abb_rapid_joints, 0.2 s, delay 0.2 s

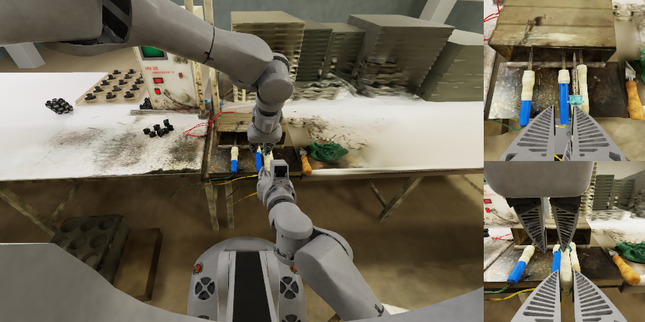R joints -107 -11 -30 -130 11 -34 -36, 269 -74 60, 93 1 -37, 1 -100 0, 22. L joints -20 10 120 -87 -168 7 59, 333 -48 90, 38 0 -92, 0 -100 0, 32. Camera -225 23 544, 75 0 -67, -1 -100 0
T_ROB_R: MoveAbsJ [-106.8,-11.4,-29.7,-130.5,11.4,-33.9,-36.4], vmax, fine, tool0;
T_ROB_R: g_MoveTo 21.8;
T_ROB_L: MoveAbsJ [-20.0,10.0,119.8,-87.3,-167.8,7.1,58.6], vmax, fine, tool0;
T_ROB_L: g_MoveTo 32.4;

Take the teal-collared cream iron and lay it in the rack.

T_ROB_R: MoveAbsJ [-107.3,-13.6,-28.0,-131.7,13.8,-33.9,-36.3], vmax, fine, tool0;
T_ROB_R: g_MoveTo 0.0;
T_ROB_L: MoveAbsJ [-19.7,9.5,119.6,-85.7,-168.3,8.0,58.8], vmax, fine, tool0;
T_ROB_L: g_MoveTo 32.6;
